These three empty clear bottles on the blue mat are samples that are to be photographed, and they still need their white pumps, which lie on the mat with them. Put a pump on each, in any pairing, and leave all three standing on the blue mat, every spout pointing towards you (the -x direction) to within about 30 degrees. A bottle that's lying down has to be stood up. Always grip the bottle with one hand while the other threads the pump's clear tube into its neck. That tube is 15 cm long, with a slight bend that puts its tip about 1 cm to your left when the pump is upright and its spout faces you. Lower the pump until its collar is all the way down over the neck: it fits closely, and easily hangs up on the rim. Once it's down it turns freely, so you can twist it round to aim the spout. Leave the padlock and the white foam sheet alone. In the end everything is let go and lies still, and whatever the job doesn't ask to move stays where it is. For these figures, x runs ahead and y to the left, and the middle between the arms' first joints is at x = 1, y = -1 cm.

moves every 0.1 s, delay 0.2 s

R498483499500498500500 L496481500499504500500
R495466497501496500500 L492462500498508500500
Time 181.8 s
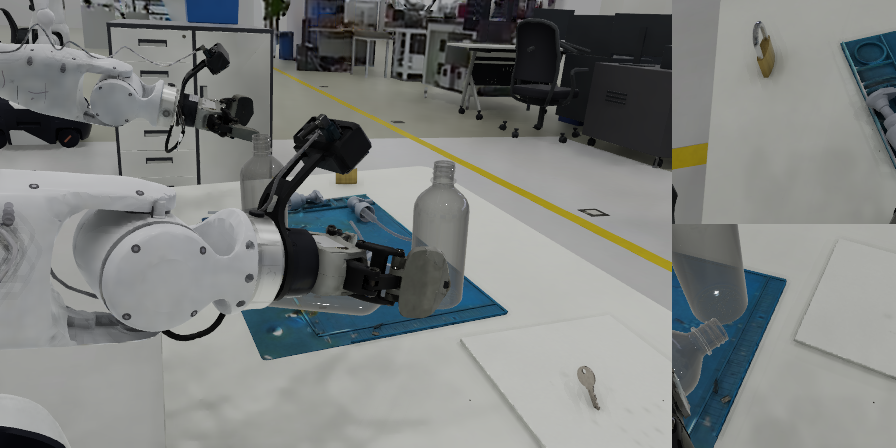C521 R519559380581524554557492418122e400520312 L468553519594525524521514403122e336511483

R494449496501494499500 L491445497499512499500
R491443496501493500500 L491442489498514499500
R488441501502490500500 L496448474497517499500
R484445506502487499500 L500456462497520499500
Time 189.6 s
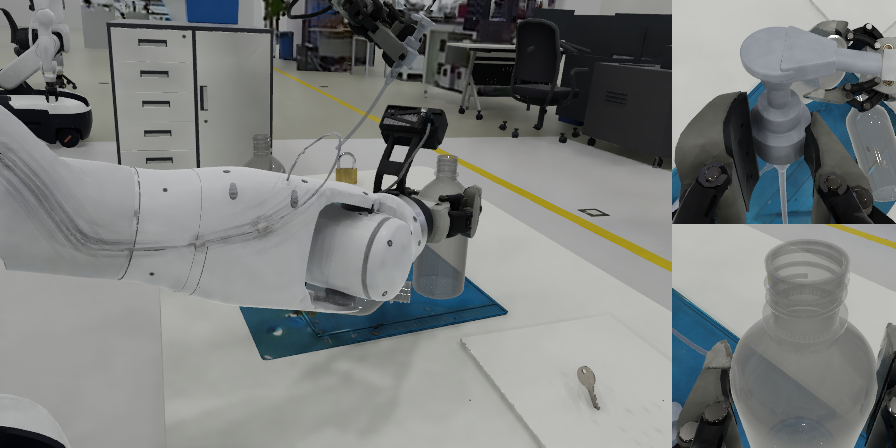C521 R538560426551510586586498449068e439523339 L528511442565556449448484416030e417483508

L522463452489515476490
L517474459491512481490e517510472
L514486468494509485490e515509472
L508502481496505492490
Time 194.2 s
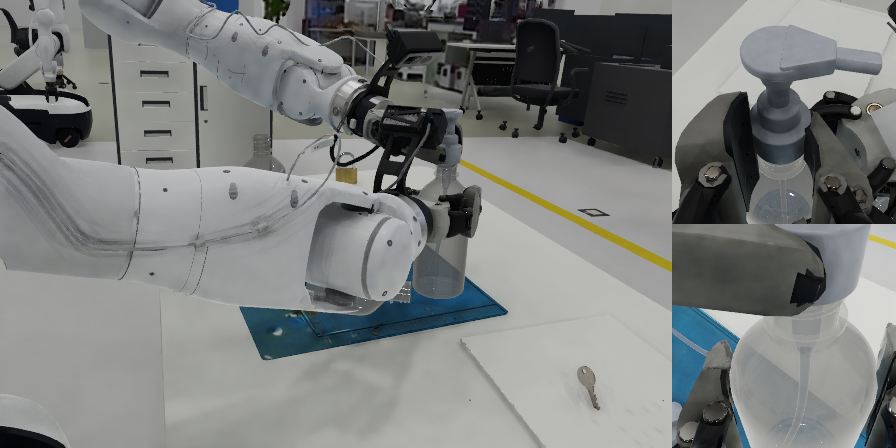C521 R538560426551510586586498449068e439523339 L537541421564518426425496434029e426496480

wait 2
L500503500
L500507500
L500508499
L500507499
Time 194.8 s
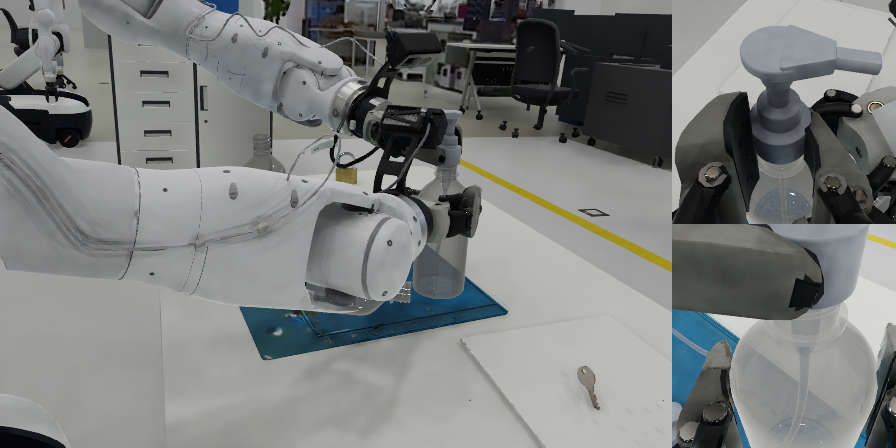C521 R538560426551510586586498449068e439523339 L537542421564518426425496434029e427496479

L500505498
L499504499
L499504499501500501523
L499504499501500501523
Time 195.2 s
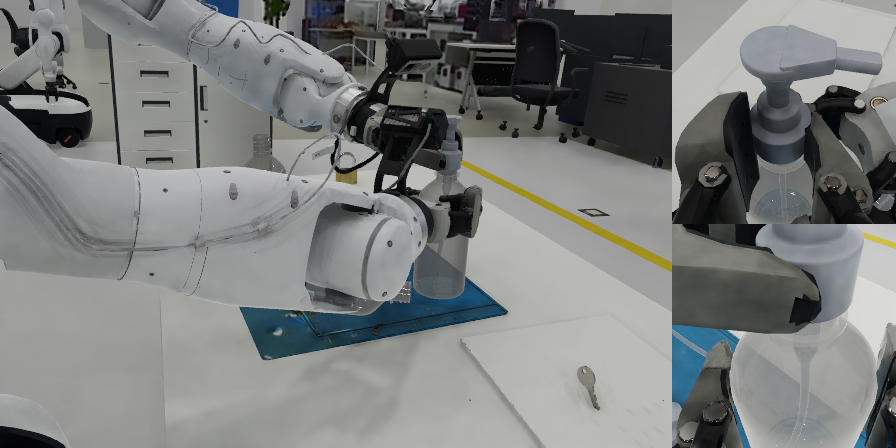C521 R538560426551510585586498449068e439523339 L537543421564517425425496434029e427496477

L499503499501500501519
hold
hold
hold
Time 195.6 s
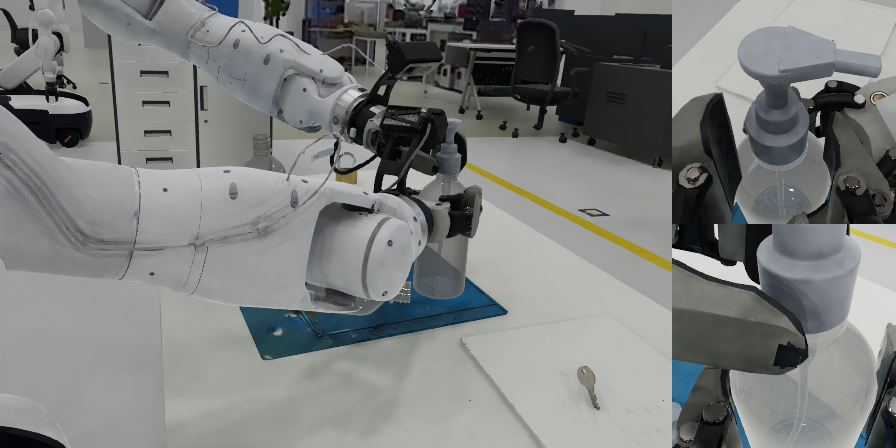C521 R538560426551510585586498449068e439523339 L537544421564519425425496434050e427496477

hold
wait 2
R500500500500500499534 L491496510
R500500500500500499534 L482492519
R494499487500501500529 L472485529506498503540
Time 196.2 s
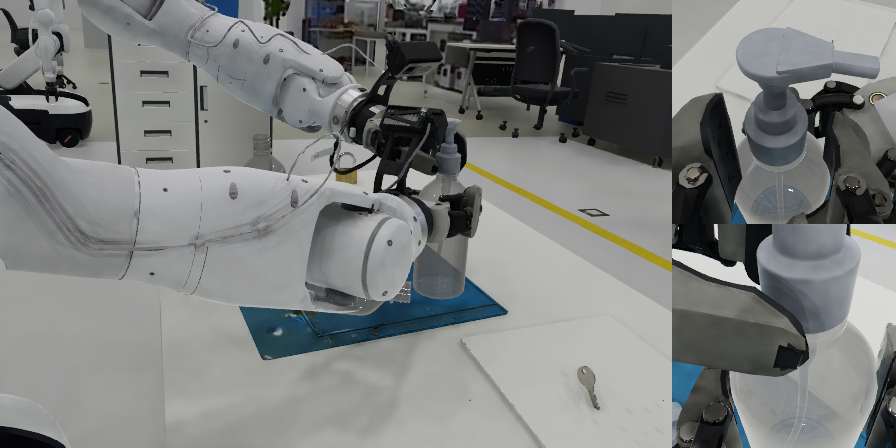C521 R537559427550510586586498449072e439523339 L536543421564519425425496434050e425497482

R495498487500501500509 L478488521507498504540
R491499480 L471478521508498504538
R484490475500496497500 L461476524515494509519
R480485468498493495500 L452468528519492510507
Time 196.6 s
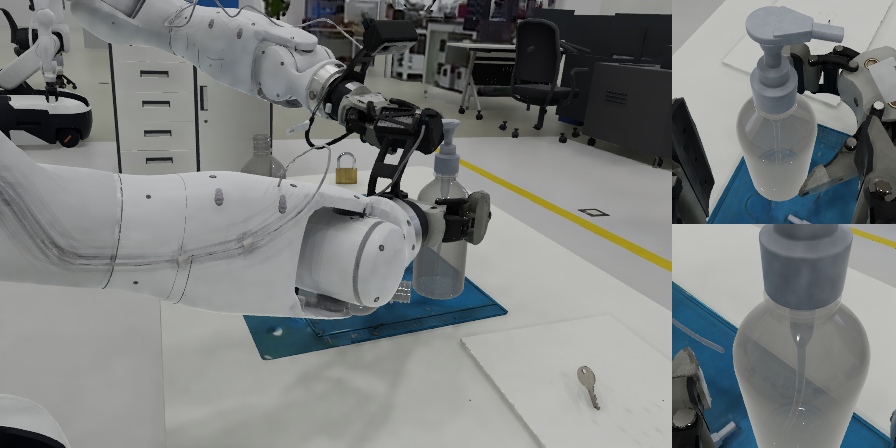C521 R535559422551510586586498449101e436523334 L526539429565530430427497432093e413497499

R479470479495486490460 L449474526516493508500
R478458491493480486460 L450483524512493505500
R479450498492476484463 L450499525508492502500e455496524
R479448500492475483482 L449506522504492499500e450498520
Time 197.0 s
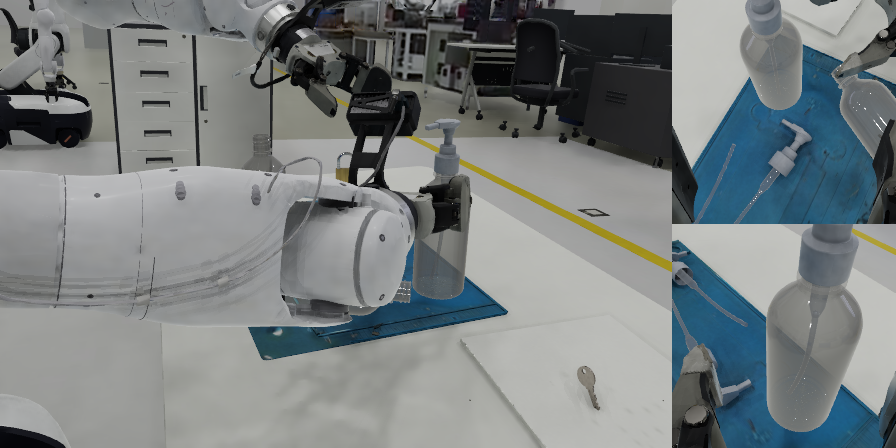C521 R526549413534511593593484467069e436519321 L507529440567553448436505423101e398492514

R479448500492475482493e534465471 L447520521499491496500
R478449500491475483500e536460473 L448528520496492493500
R476452500490474483500 L446542519492492491500
R475450502492474483500 L445549517489491488500
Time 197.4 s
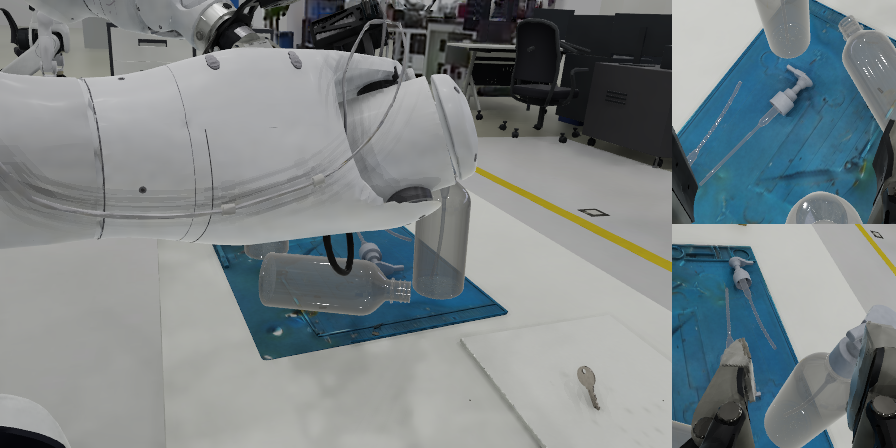C521 R518528412503519598592460505052e448507311 L489532448578546457447510416101e379491521

R478451500492475483500 L443556516488491489500
R478454499491475482500 L444557516487492489500
R479463500491475482500 L456544513489493491500
R481471502491475482500 L467534509492495494500e480517483
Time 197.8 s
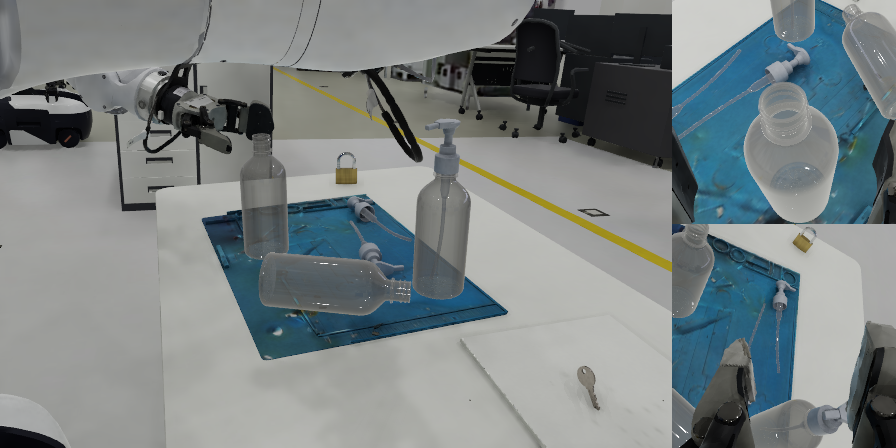C521 R508508412473532591571443541052e461489307 L470548455590518461459504409101e362493520

R487482503492476482500 L485516503496497497500
R490488505493476482500e524460523 L494508501
R494501506493476481500e522462527
R498511506493476481500
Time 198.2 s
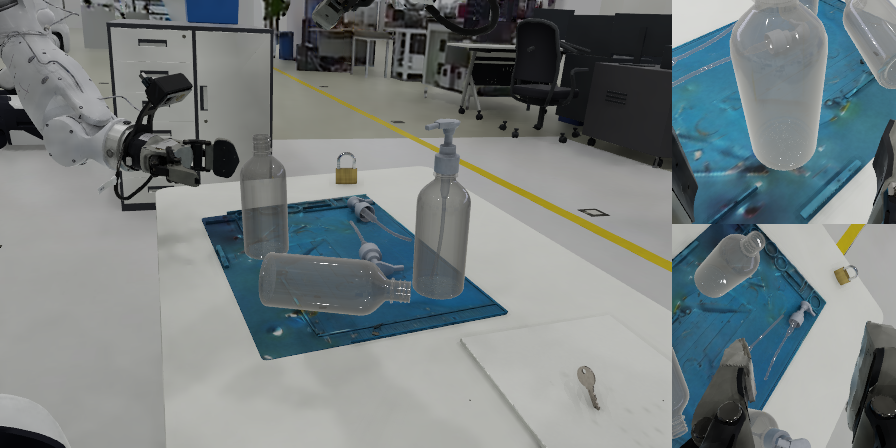C521 R501500414454551573534435567052e472472313 L462557457593511465464500407101e356497516

R501523509495476481500
R503529510496476481500
R504536511495477482500e511484536
R506539512496477482500e509485537
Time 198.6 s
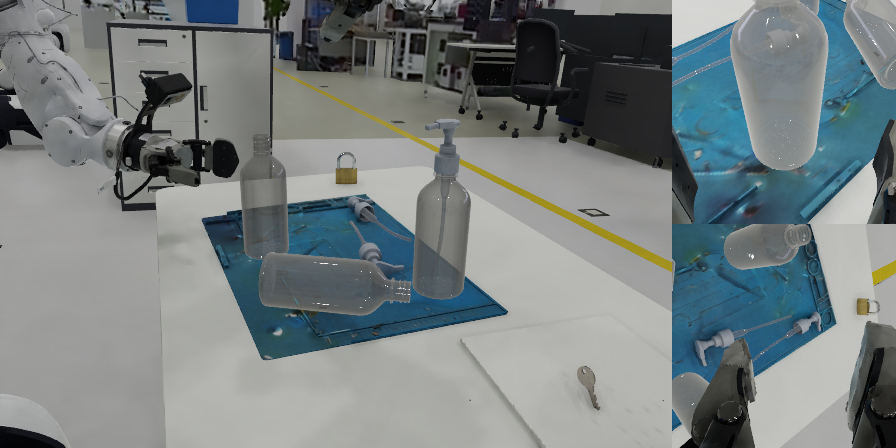C521 R501508418449570551488436576052e479463326 L462557457593511465464500407101e356497515

R508542510495476480500
R508542510495476480500
R507540512496476481500
R506541511496477482500
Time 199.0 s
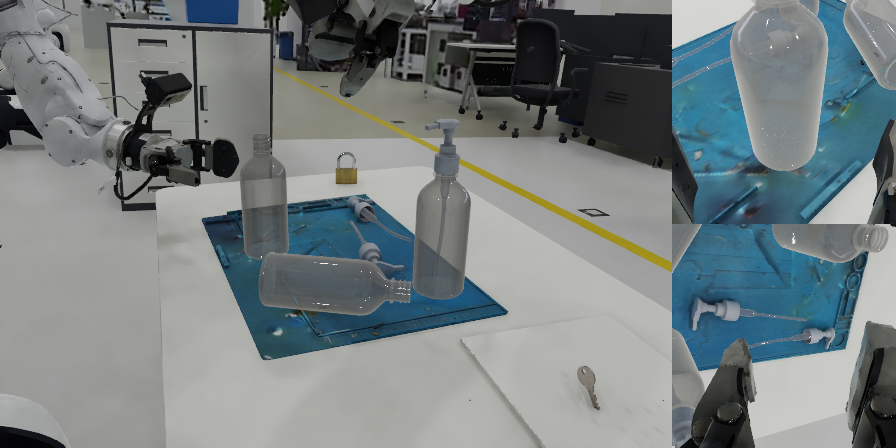C521 R503523424458586530446450567052e482459341 L462556457593511465464500407101e356497515

R505543511496477482500e499496530
R505543511496476481500e498494530
R508542508495475480500
R507541508495476481500
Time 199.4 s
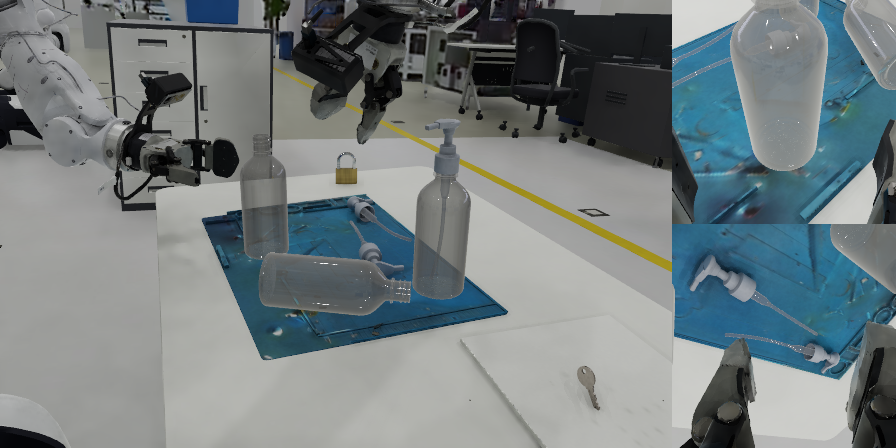C521 R506540431476596515415472545052e482460353 L462556457593511465464500407101e356497515

R506542510495476482500
R505543510495476482500e493499532
R506543511495476481500e491497534
R511541506494476479500
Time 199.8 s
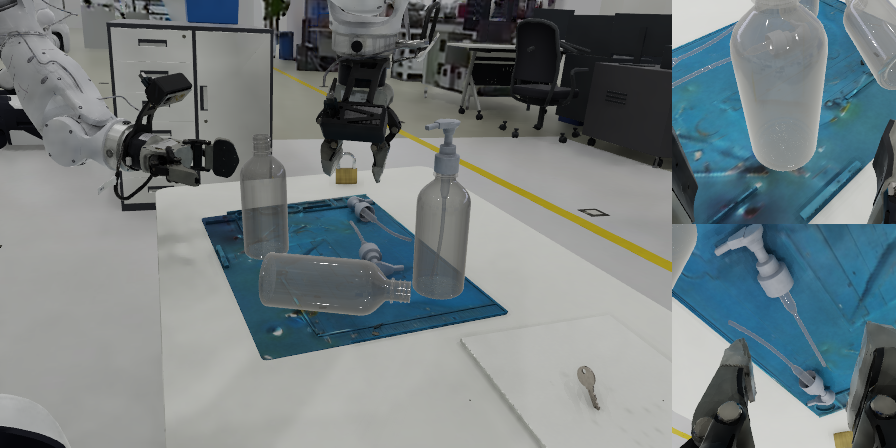C521 R508557437500600506401500513052e479460365 L462556457593511464464500407101e356497515

R510532504496481485500
R511523501496486488500
R511510498497493493500
R505503497498498497500
